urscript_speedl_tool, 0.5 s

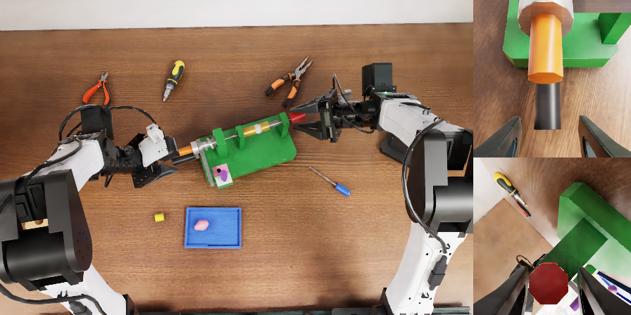R 134 800 404, -89 43 15, 22 69 -69, 38. L -155 838 311, 68 70 22, 32 -1 -95, 42. Camera 883, 0 93 36, 100 1 0

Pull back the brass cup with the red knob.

speedl(in_tool([0.000, 0.004, -0.002, -0.01, 0.01, 0.03]), a=5) # right
rq_move(152) # right
speedl(in_tool([0.048, -0.001, -0.081, 0.07, -0.15, 0.07]), a=5) # left
rq_move(141) # left
